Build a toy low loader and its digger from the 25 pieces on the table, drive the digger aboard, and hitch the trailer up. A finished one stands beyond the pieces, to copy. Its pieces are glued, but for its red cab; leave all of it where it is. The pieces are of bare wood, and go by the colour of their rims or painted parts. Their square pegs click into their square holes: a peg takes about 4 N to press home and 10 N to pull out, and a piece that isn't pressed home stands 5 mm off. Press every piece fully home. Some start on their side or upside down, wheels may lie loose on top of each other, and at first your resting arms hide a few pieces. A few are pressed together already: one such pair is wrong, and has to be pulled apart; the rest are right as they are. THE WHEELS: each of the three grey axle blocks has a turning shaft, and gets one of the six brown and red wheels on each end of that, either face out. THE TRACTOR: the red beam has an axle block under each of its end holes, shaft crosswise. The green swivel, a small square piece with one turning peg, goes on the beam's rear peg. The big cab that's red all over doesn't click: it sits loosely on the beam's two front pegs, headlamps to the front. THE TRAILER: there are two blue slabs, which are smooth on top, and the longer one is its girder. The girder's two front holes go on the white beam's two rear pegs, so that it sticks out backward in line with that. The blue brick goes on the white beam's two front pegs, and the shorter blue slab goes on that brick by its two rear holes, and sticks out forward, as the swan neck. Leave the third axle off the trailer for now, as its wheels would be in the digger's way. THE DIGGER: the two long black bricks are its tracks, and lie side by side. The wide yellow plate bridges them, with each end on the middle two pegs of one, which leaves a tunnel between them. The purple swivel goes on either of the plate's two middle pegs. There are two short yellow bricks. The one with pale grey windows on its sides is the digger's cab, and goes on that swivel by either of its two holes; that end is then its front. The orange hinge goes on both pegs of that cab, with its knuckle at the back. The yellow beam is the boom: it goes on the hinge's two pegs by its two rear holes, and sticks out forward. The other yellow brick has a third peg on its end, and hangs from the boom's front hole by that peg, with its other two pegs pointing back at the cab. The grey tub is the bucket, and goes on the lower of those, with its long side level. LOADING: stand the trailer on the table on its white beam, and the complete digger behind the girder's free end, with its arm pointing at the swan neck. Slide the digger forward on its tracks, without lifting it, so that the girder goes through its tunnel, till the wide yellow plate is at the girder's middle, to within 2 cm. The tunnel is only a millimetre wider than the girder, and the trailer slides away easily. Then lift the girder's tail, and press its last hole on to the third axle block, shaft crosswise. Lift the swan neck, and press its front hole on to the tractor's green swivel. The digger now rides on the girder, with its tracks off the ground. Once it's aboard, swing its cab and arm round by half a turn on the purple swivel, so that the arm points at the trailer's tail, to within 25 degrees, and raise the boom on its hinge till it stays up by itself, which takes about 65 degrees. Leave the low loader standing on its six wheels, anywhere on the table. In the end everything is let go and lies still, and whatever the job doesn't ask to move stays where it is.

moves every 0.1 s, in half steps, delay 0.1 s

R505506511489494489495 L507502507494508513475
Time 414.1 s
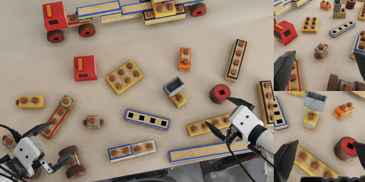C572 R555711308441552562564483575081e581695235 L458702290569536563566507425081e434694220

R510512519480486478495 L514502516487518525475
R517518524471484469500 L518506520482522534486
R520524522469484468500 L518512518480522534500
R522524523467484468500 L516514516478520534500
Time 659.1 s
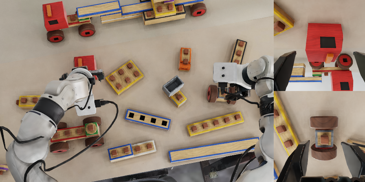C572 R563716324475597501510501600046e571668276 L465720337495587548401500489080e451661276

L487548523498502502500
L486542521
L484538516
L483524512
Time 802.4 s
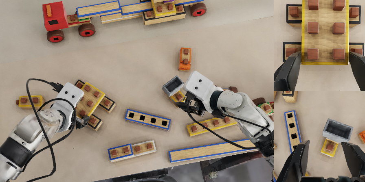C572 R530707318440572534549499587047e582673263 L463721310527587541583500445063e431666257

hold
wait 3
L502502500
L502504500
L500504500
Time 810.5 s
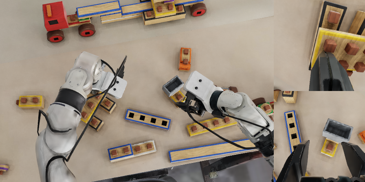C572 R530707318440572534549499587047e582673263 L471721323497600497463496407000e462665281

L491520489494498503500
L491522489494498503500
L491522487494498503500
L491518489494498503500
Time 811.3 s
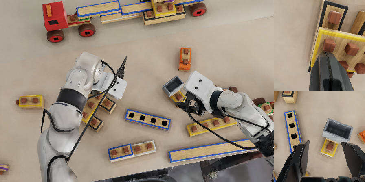C572 R530707318440572534549499587047e582673263 L471722323497600496463495407000e463665281

L491518489496498504500
L491518489496498504500
L491518487494498503500
L491518489494498503500
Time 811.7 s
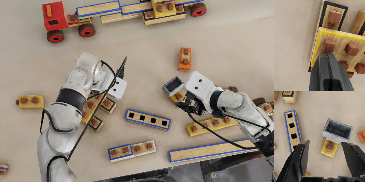C572 R530707318440572534549499587047e582673263 L471722323497600496463495407000e463665281

L493518489494498503500
L491518489494498503500
L491518489494498503500
L491518489496498504500
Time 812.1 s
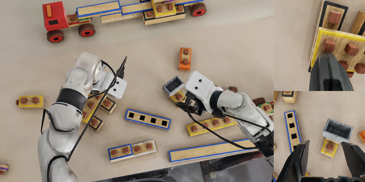C572 R530707318440572534549499587047e582673263 L471722323497600496463495407000e463665281

L494488499500496502500
L495458506504496500500
L497438508
L499428508
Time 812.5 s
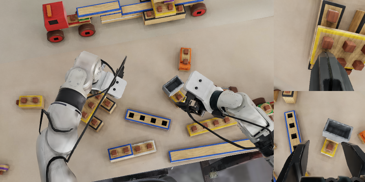C572 R530707318440572534549499587047e582673263 L471717323496600497464496407000e463663280

L500456504
L498478502
L496490502
L498492502
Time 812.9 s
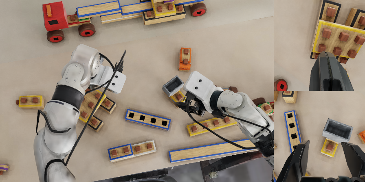C572 R530707318440572534549499587047e582673263 L471712323497600497464496407000e463660280

L500492504
L498492504
L498492504
L498492504
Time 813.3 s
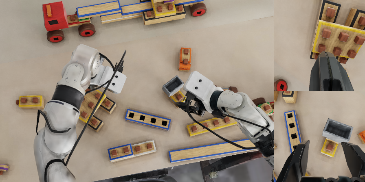C572 R530707318440572534549499587047e581673264 L471712323497600497464496407000e461659280

L498492504
L498492504
L498492504
L498492504
L498494504
R470500499498500500508 L482492482502510500500
R440500497498502500508 L466490462502522500500
R428502492498504500505 L465494452500528502500
R429506490496506500500 L474500449498534504500
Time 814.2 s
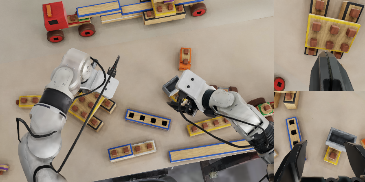C572 R522706318440572535550499587054e578675267 L465711318497600497456496410000e454656276

R427504490496506500500 L468498448500534502500
R429502490 L465496452502532502500
R431506490498504498500 L467498450500534502500
R426508492 L466498448500534500500
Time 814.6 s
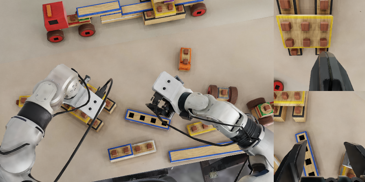C572 R509707317441572537553500585055e570680274 L459710309496600498440496420000e444652269

R430506492498504498500 L465496450500532500500e467480458
R434514495498506498500 L467498450500534500500e469482456
R434522493498506498500 L468502448498534502500
R436524495 L464504448496528502500
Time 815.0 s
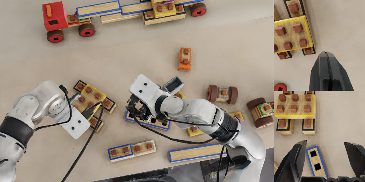C572 R496709316442572538555501583055e561684279 L451709301496600499426496433000e438650261

R460516497 L482500468498520500500
R470518499 L485500474498518500500
R474520499502502500500 L487500476500516500500
R470520499 L483500476500514500500
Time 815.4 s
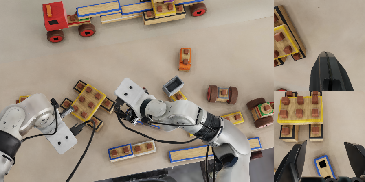C572 R490713315443573538556502583055e555687281 L447709295495600499419496442000e434650256

R478520498 L488500481500512500500
R480516498 L490500483498510500500
R482514496 L492500485498508500500
R482512496 L493502487498506500500
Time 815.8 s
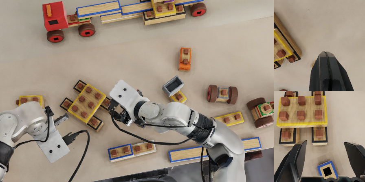C572 R487716316443573538557501582055e552689280 L445709292495600500415495447000e432650252

R482512496 L493502487498506500500
R483512494 L493502487500506498500
R485510494 L495502489500506498500
R487504494 L499502494
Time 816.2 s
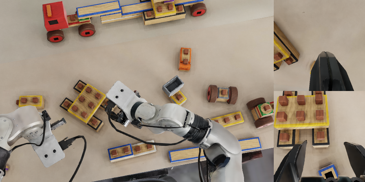C572 R486718316444573539558501582055e551690280 L443709290495600500413496450000e432650251

R491502495
R491500493
R491498493
R491498493
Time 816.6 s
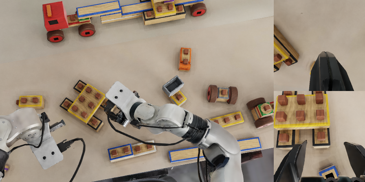C572 R486718316444573539558501581055e550690280 L443709290495600500413495452000e431650250

R491498493
R491498493
R491498493
R491498493
R493498493
R494498495
R494498495
R494498495
R494498495
R494498495
R494498495
R494498495
R494496495
R494498495
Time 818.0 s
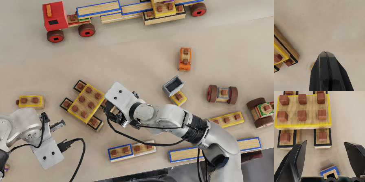C572 R485718316443573539557501582055e550690280 L443709290495600500413496451000e431650250

R496498498
R496498498
R496498498
hold
R496498498
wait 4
R489512507502500502500
R480528516506500503500
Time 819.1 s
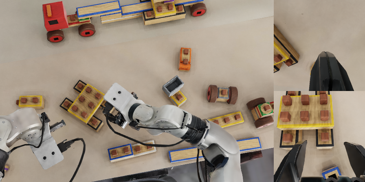C572 R484719315443572538556501583055e549691280 L443709290495600500413496451000e431650250

R479536522506500503500
R488540519
R494530513
R497522508
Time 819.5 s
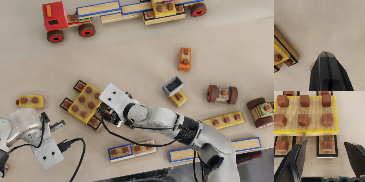C572 R480724318441571540556500583055e547692280 L443709290495600500413496451000e431650250

R501512506500502500460
R502508502500502500460
R504506502498502500460
R504506500498502498470
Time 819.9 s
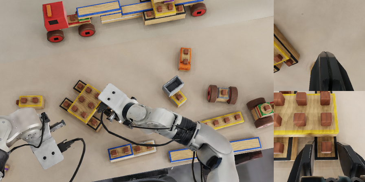C572 R480725318441570540556500583031e546692280 L443709290495600500413496451000e431650250

R504506500498502498470
R504506500498502498470
R504498500
R504490500
R504462500
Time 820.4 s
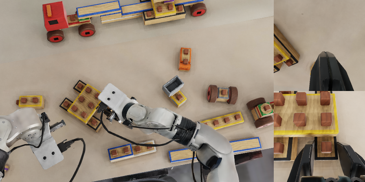C572 R480725318442571540556500583031e546691280 L443709290495600500413496451000e431650250

R502438500
R498446502
R496466502501500506490
R500486504
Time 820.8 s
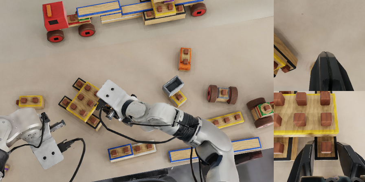C572 R480719318443572539556500583031e546689281 L443709290495600500413496451000e431650250

R497486506
R498490504
R500490504
R500490504
R498490504
